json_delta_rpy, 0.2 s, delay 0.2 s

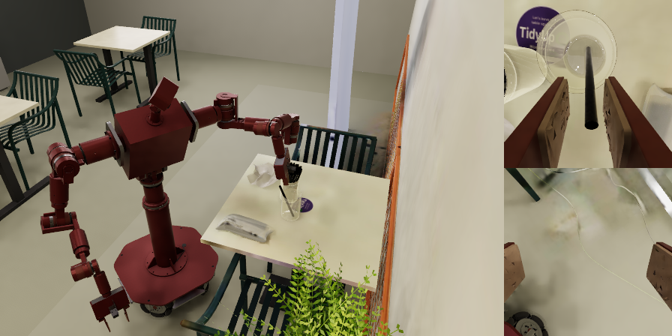R 473 -413 -217, 42 0 -91, -1 -100 -1, 74. L 548 446 219, 13 18 -98, 65 -76 -5, 19. Base. Head 44 49. Camera 1604 -521 1266, -67 49 -56, 59 81 0

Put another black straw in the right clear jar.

{"left": {"position": {"x": 0.5, "y": -0.6, "z": 3.2}, "rotation": {"roll": -0.2, "pitch": -0.2, "yaw": -0.1}, "grip": 0.24}}
